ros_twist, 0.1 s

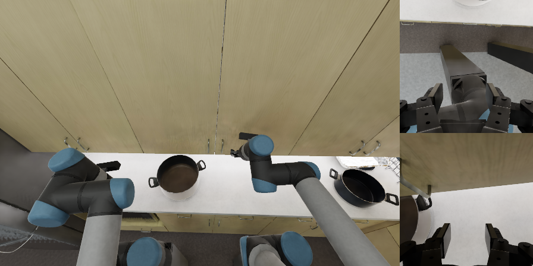R 387 -144 471, 46 2 -89, -14 -99 -10, 40. L 171 380 508, -4 -23 -97, -3 -97 23, 50. Camera -83 62 1161, 68 0 -73, -3 -100 -2

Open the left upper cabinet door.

right_twist: {linear: {x: 0.012, y: 0.037, z: -0.002}, angular: {x: -0.02, y: -0.14, z: 0.14}}
right_gripper: {position: 0.040}
left_twist: {linear: {x: -0.037, y: 0.015, z: -0.001}, angular: {x: -0.01, y: 0.03, z: 0.15}}
left_gripper: {position: 0.050}
